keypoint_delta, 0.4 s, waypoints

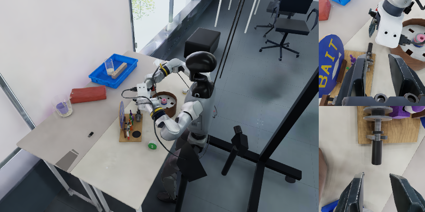R -107 884 925, -31 94 -14, -95 -31 -2, 30. L -87 731 792, -16 58 80, 98 2 18, 25. Camera 966, 1 70 71, 100 -1 0

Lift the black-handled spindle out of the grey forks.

R481501471523505531512511530 L487482503540500497529504509
